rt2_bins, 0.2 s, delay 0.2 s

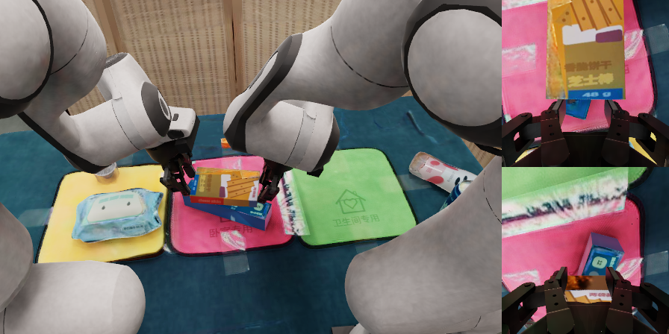R 349 -55 96, 5 28 -96, -99 17 0, 46. L 381 118 98, -5 -28 -96, -99 16 0, 47. Camera -183 -1 771, 66 -3 -75, -7 -100 -2

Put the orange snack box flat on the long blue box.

0 128 128 124 128 128 128 115 127 128 123 128 128 128 116
